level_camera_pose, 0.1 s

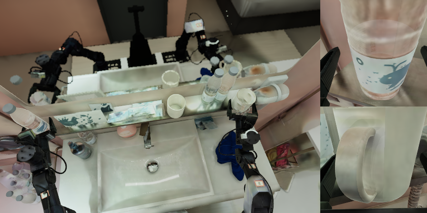R 383 749 401, 11 -19 98, 99 0 -11, 101. L -527 732 287, -42 7 90, 91 0 43, 101. Camera 1101, 0 89 46, 100 0 0
R596687350511481598599500489101 L368683322458507590591500543101

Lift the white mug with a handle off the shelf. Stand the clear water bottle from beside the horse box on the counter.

R596688351510482598599500490060 L368683322458507591591500542060
